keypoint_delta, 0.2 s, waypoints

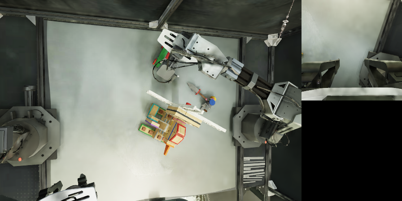R 244 619 179, 14 96 23, 88 -1 -48, 22. L -101 513 -241, 1 100 -5, -97 0 -22, 49. Camera 711, 24 97 -4, 97 -24 0

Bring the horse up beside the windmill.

R499493497515499493477501514 L500500500495500499504500501
